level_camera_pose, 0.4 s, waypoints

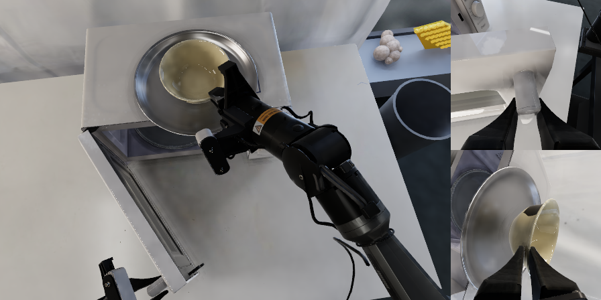R -14 438 254, -54 51 67, -28 -86 43, 6. L -125 587 -61, 66 67 34, 46 0 -89, 21. Camera 781, 0 94 34, 100 0 0
R497609314446551567472414543006 L469647235566567534546500411021

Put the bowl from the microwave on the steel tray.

R495615318447555565470417547000 L469647235566567534546500411000
